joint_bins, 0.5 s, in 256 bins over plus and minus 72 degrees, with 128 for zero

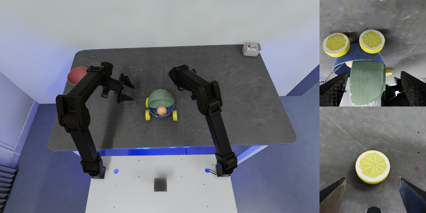R joints 24 141 118 -77 45 107, 451 -234 58, 15 -69 -70, -98 -21 -1, 68. L joints -6 108 88 -58 41 -96, 383 146 141, 6 -67 -74, 99 -2 10, 69. Camera -163 -17 920, 51 2 -86, -1 -100 -2

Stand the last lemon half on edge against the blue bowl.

123 127 117 144 129 121 228 128 128 128 128 128 128 200
